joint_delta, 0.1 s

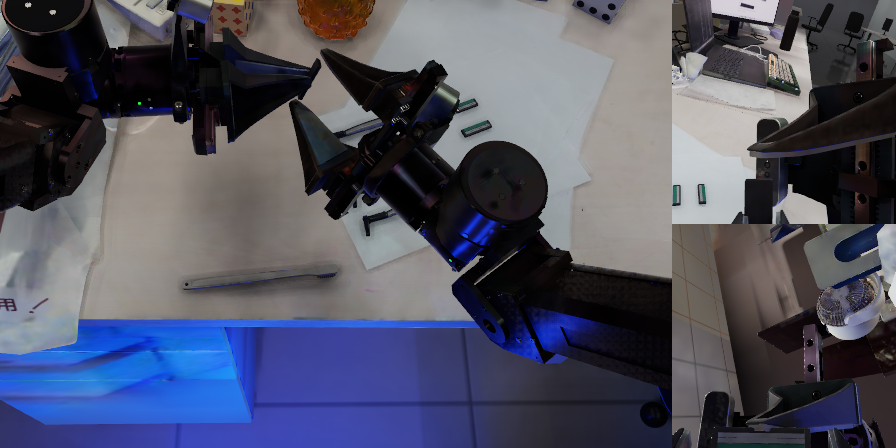R joints 36 91 38 61 -6 118, 358 -12 233, 73 68 11, -26 42 -87, 54. L joints -19 102 61 40 65 -11, 367 4 231, 10 -99 -2, -96 -10 24, 10. Camera -1 -1 697, 44 -5 -89, -1 -100 5

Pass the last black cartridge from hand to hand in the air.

R501505501501499504497 L500500500500500500490
